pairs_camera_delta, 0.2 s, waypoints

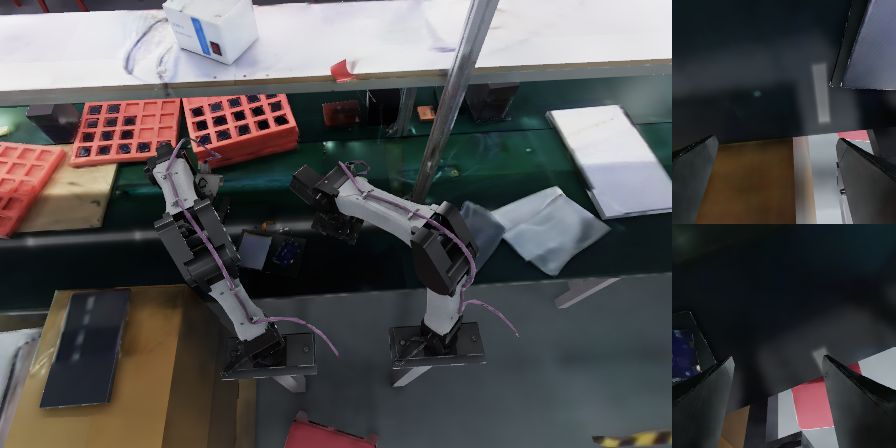R 6 26 940, 16 18 97, 91 35 -22, 66. L -344 30 948, 1 50 87, 99 14 -9, 87. Camera 943, -1 -49 -87

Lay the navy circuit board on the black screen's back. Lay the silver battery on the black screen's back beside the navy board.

done
